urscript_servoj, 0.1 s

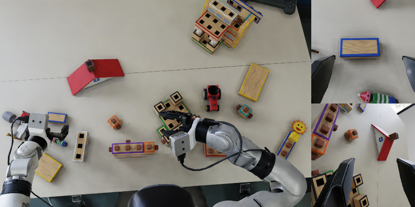R joints -38 -71 28 -38 21 16 35, 263 -25 182, 37 81 -45, 70 7 71, 52. L joints -17 87 -30 8 -80 20 -14, 320 316 50, 70 -17 -69, -22 -98 2, 82. Camera 69 12 950, 31 -2 -95, -8 -100 0
servoj([-0.6643, -1.2359, 0.4916, -0.6708, 0.3700, 0.2806, 0.6158]) # right
rq_move(97) # right
servoj([-0.2929, 1.5193, -0.5260, 0.1451, -1.3908, 0.3553, -0.2516]) # left
rq_move(3) # left

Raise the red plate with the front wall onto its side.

servoj([-0.7709, -1.1909, 0.5391, -0.7103, 0.5230, 0.5410, 0.6648]) # right
rq_move(98) # right
servoj([-0.2960, 1.5244, -0.5309, 0.1520, -1.3878, 0.3693, -0.2419]) # left
rq_move(0) # left
